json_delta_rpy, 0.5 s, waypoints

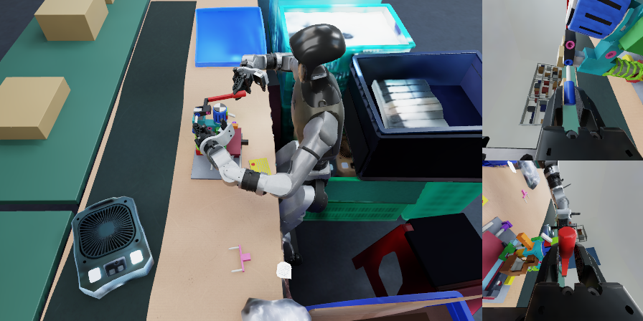R 235 -85 245, 33 94 -5, 24 -3 97, 20. L 362 28 216, 45 -88 -13, -23 2 -97, 16. Camera 260 737 948, -3 -61 -79, -100 5 0

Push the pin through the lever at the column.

{"right": {"position": {"x": 0.0, "y": 0.0, "z": -0.4}, "rotation": {"roll": -0.2, "pitch": 0.1, "yaw": -0.1}, "grip": 0.00}, "left": {"position": {"x": -1.5, "y": -1.2, "z": -0.8}, "rotation": {"roll": 0.6, "pitch": 0.5, "yaw": 0.0}, "grip": 0.00}}
